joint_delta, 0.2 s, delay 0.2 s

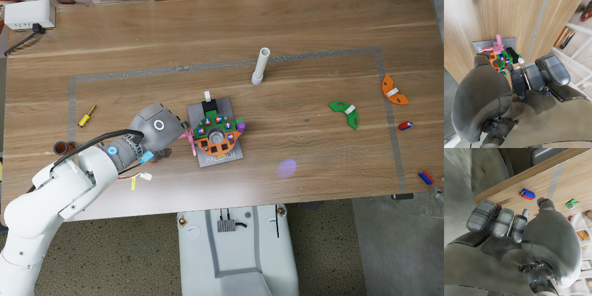R joints -108 -28 44 -96 -9 13 9, 299 -609 59, 45 32 -83, -55 83 2, 30, tips -56 -140 236, -54 -178 234, -27 -142 136, -6 -143 132, 16 -145 128. L joints 38 54 15 -120 35 -27 -50, 491 134 211, 12 8 -99, 81 -59 5, 48, tips -53 140 228, -52 198 229, -21 153 128, -1 156 123, 20 157 118. Camera 347 29 888, 16 -2 -99, -11 -99 0

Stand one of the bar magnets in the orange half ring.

R493505504493479481484503i500500500 L500500500500500500500503t500500500i500500500r500500500
